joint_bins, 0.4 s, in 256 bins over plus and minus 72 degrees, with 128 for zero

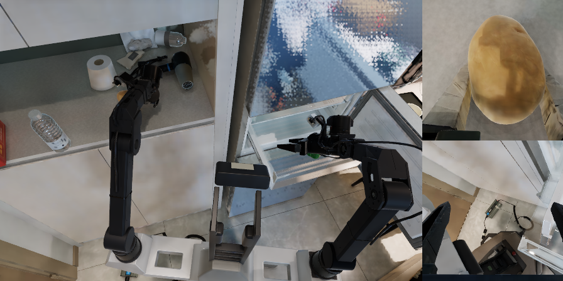R joints 1 101 -54 4 53 -10, 345 -190 341, 34 81 -47, 62 -57 -54, 101. L joints -3 129 -115 43 43 -51, 497 408 350, 40 66 -63, 86 -51 1, 56. Camera -172 42 1098, 56 4 -83, 8 -100 1

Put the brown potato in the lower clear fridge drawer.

143 117 128 124 143 149 255 128 128 127 129 128 128 40
